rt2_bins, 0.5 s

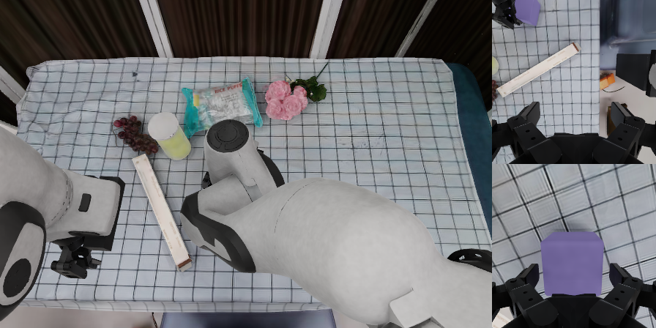R 483 39 67, -2 2 -100, -30 -95 -2, 85. L 335 238 321, 0 1 -100, -100 2 0, 85. Camera 226 -17 881, 40 3 -92, 4 -100 -2

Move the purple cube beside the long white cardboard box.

0 128 128 118 128 128 129 121 128 128 128 128 128 128 0
